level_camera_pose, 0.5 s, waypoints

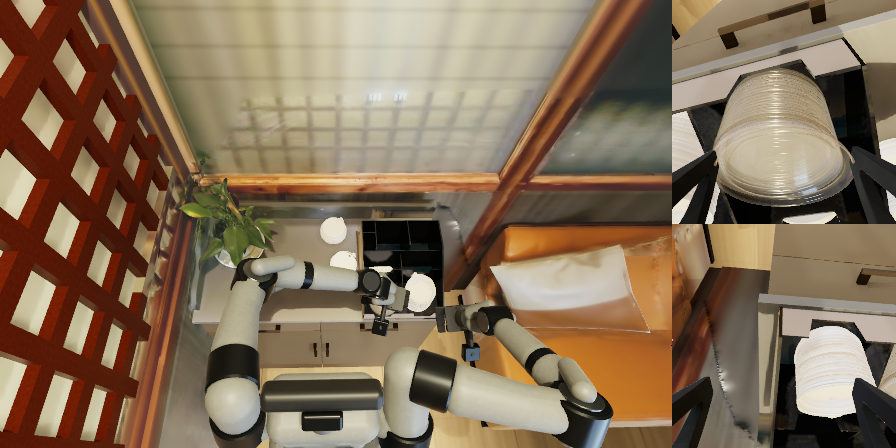R 355 1106 365, -4 94 35, -99 0 -12, 89. L 166 1148 431, 5 97 24, -97 0 23, 86. Camera 1237, 2 85 52, 100 -2 0
R589777341496594535401500488089 L542787358505597524403500523086

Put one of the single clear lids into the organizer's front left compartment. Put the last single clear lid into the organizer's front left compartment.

R589777341496594535401500488090 L542787358507597525403501524082
